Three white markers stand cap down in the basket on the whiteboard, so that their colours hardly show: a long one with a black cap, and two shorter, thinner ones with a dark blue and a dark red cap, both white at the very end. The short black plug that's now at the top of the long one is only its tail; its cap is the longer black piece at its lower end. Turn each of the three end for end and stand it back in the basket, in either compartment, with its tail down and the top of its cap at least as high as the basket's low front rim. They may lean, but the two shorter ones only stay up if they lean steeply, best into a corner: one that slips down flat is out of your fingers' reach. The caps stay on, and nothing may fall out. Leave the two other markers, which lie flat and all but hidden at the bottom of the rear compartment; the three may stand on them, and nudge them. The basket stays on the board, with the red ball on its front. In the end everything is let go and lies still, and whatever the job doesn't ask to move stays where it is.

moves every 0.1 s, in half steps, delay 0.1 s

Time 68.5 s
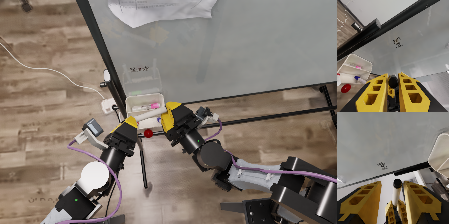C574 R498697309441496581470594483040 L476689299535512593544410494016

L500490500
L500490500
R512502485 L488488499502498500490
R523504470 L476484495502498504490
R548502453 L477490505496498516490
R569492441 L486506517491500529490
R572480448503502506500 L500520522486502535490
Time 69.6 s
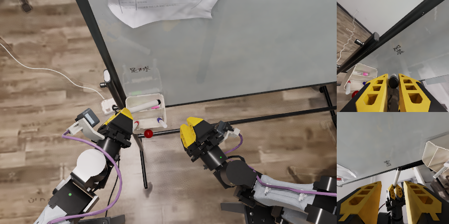C574 R514694297441493580468593484040 L472686306529522593562421499016

R535508494 L500542536475502558490
R518522498495500491500 L496544536475500560490
R508524497495498491500 L492548535475500560490
R506518497497498494500 L488548535475498562490
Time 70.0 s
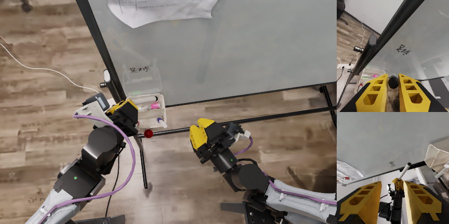C574 R518693297442494581468593485040 L474688312524536590579439504016

R506514497 L484546534477496562490
R507512495 L482544534477494562490
R506510497 L479566526480494552490
R502504496 L476586519483494544490
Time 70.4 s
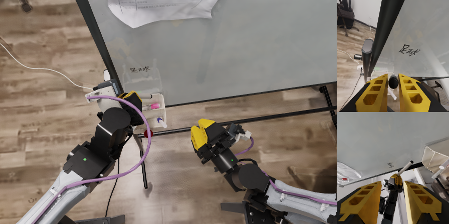C574 R519695296442495581469594484040 L474691318514547587591460507016

L475604507484496532490
L475610503489494523490
L476614499492494515490
L481602504497494510490
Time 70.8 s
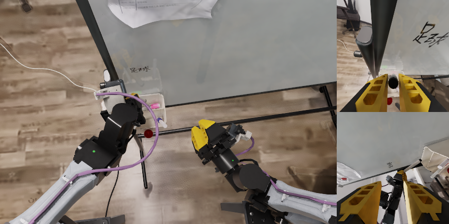C574 R519695296441496581470594483040 L472705319508554584595471510016

L485572506501496506490
L487556509504496504490
L487550507504496502490
L487554505
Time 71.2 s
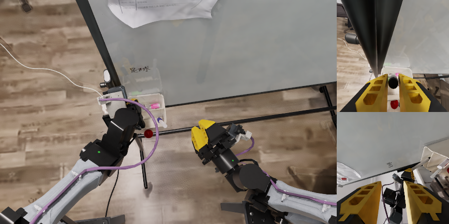C574 R519695296441496581470594483040 L471713320508553584595471510016

L488556501497496506490
L488550499497496506490
L490540499497498506490
L488540497497498506490
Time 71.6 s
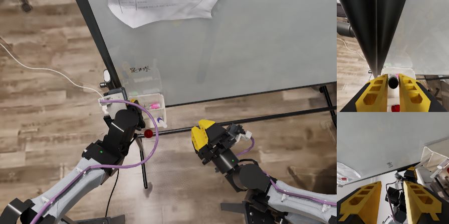C574 R519695296441496581470594483040 L471717320507552585595471510016

L487544494495498506490
L487550494495498506490
L487554492493498505490
L489548493493498505490
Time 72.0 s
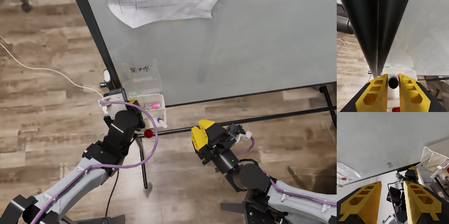C574 R519695296441496581470594483040 L471719321507552585595471510016

L489540493495498506490
L491534493495498506490
L489534491495498506490
L489536491493498507490
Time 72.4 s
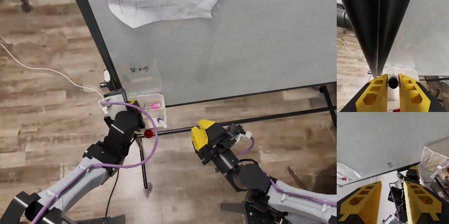C574 R519695296441496581470594483040 L471719321507551586595470510016

L489536491493498507490
L489532491493498507490
L491518495496498504490
L494506499
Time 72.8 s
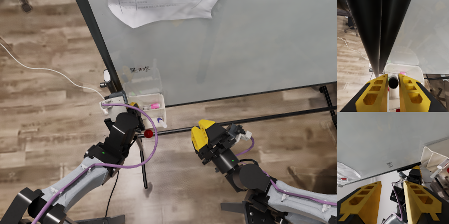C574 R519695296441496581470594483040 L470724320506554584596473511016

L496500502
hold
hold
L498500500500498500526
L500500500500500500526
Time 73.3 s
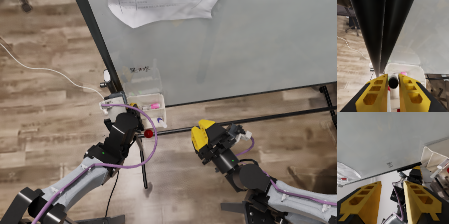C574 R519695296441496581470594483040 L469724320505554584596473511020

L500500500500500500520
hold
hold
hold
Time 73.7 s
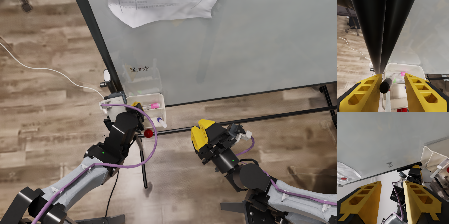C574 R519695296441496581470594483040 L469724320505554584596473511040

L499486488
L499472476
L498446447
L495424423
L503454406497500506500
L501504401495498511500
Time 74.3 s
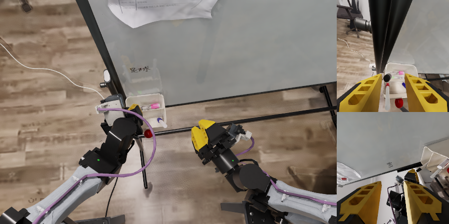C574 R519695296441496581470594483040 L470711313507549587595470509040

L494552407488496519500
L490572412488494521500
L490554426494492517500
L493542439499492512500
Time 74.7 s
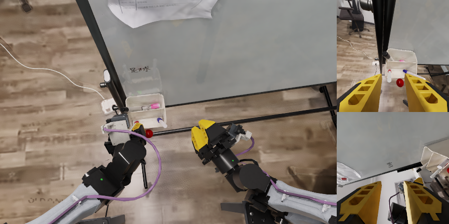C574 R519695296441496581470594483040 L472721299503554584598480509040

L491528457501492508500
L488530481499492508500
L490530497499494506500
L493532505500496504500
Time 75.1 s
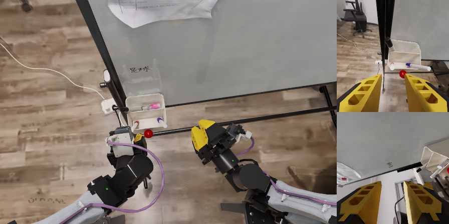C574 R519695296441496581470594483040 L471726295499554584598485511040

L497526508
L499516508502498500500
L499508506
L499506508
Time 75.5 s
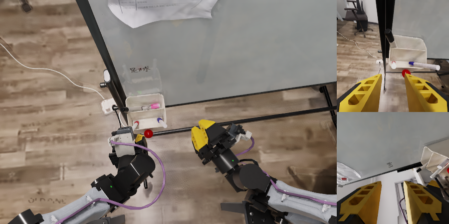C574 R519695296441496581470594483040 L472730296498554584598485512040

L497508510
L494510513
L497510512
L501506506
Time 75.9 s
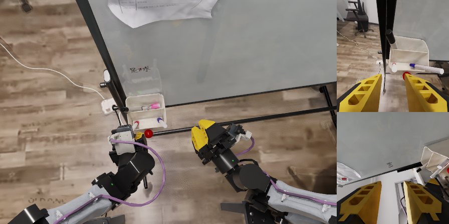C574 R519695296441496581470594483040 L471731299496553584598485513040

L504504500
L504502498
L504504498
L504504496
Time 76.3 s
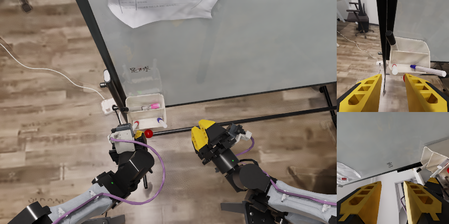C574 R519695296441496581470594483040 L471731299497553585598485513040

L504504496
L502504496
L502504496
L500504498
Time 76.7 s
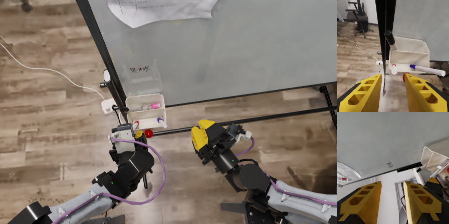C574 R519695296441496581470594483040 L471731299498553585598485512040

hold
hold
hold
hold
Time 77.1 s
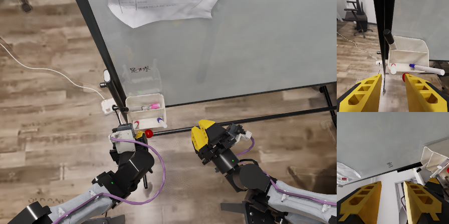C574 R519695296441496581470594483040 L471732299498554584598485512040

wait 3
L499506508
L500512516
L502514520
L509504523
L517494526507500493500
L519488528509500491500
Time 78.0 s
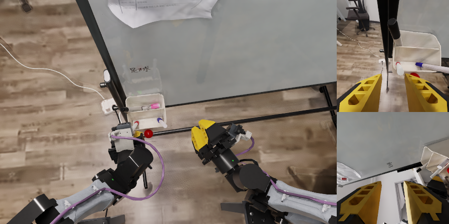C574 R519695296441496581470594483040 L469736300495557582599490513040

L520488533509500491500
L522484535509500491500
L524478533509500489500
L525474527511502489500
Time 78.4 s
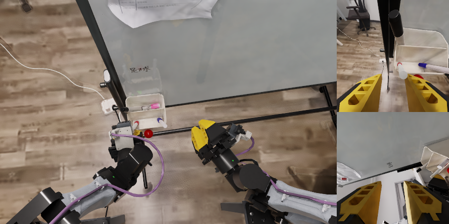C574 R519695296441496581470594483040 L468739302494558581599491514040

L524474523511502489500
L522476521509502491500
L520478518509500491500
L520478518509500491500
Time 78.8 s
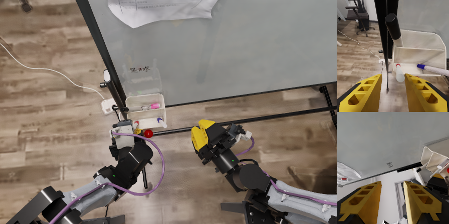C574 R519695296441496581470594483040 L469738302495557582599490513040

L516480518509500493500
L513486512507500495500
L507492507
L502498502
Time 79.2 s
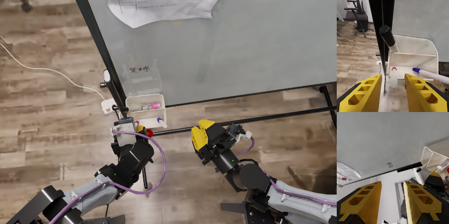C574 R519695296441496581470594483040 L471735305497554584598486513040

hold
hold
hold
hold
L498500498500500500460
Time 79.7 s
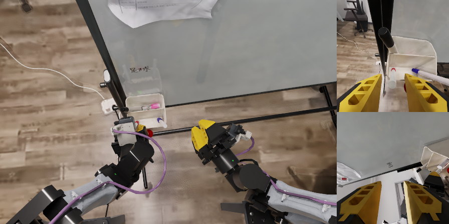C574 R519695296441496581470594483040 L472735305497554584598486512040

L498500498500500500460
L498500498500500500483
L498502498498500500491
L498502498498500500491
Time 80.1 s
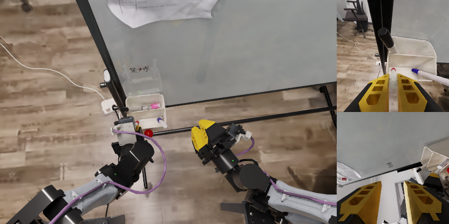C574 R519695296441496581470594483040 L472735305497554584598486512011

L498502498498500502491
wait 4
L500478496
L501456492
L499428488
L502408486
L502418484
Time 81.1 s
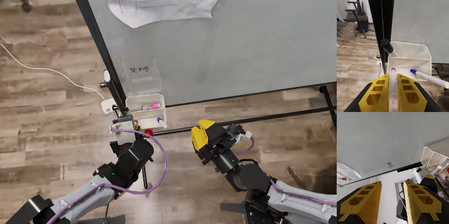C574 R519695296441495581470594483040 L472726305497554584598485512011

L500426480498500498491
L497430477496500498491
L496432479497500494491
L506440487494504479491
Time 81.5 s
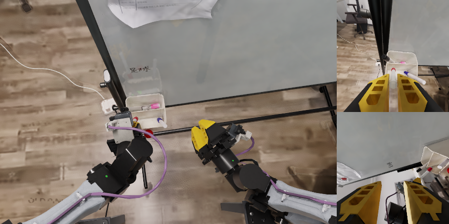C574 R519695296441495581470594483040 L472714303499553585598483511011

L513458489492510465491
L517474492489514454491
L521476494490514449491
L527476495492516445491
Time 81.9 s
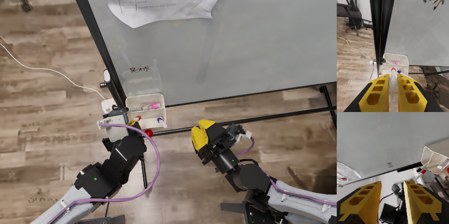C574 R519695296441495581470594483040 L473708302511555583594467509011

L533478494492520443491
L535478494493520439491
L537474496495520437491
L539470494495520435491
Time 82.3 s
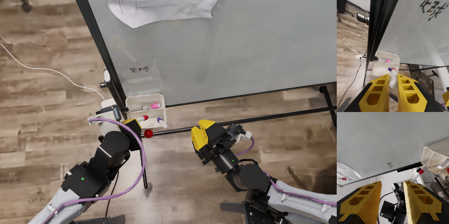C574 R519695296441495581470594483040 L475706302529555578584446506011

L541462497498522433491
R500498502502496496500 L541458497499522434491
R498496502505490494500 L541454497501522434491
R496494504509478489500 L541452495501522434491
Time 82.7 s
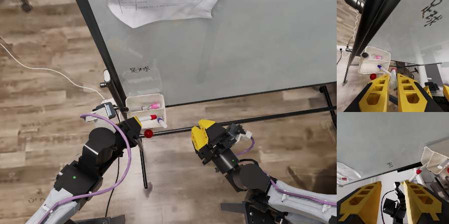C574 R519694297441494581469594484040 L478704303547548574567426506011

R490498501514468481500 L541448495504522432491
R484504498517458472500 L539446494504522432491
R475512491518452466500 L539448494503522434491
R469514486518448464500 L537450496501522434491
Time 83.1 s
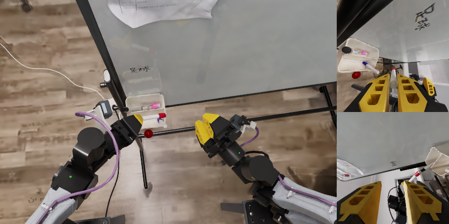C574 R521692300433492573475596488040 L481699303563534570543410504011

R466510484520444466500 L535450494501522434491
R463500486522444468500 L531450493503522438491
R461490490523444470500 L527448491504520444491
R451494492519452474500 L521448490509518455491
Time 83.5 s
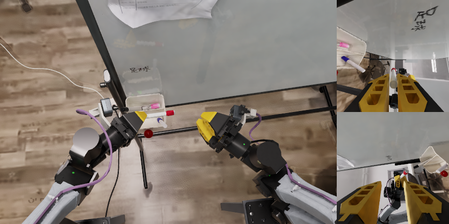C574 R520691300418495557488599493040 L485697304574519565519402507011

R448506496513462477500 L514454487510514467491
R450514498506470481500 L510464487511512475491
R459514503506478485500 L506474487508510481491
R467508504505484489500 L505484489506508487491
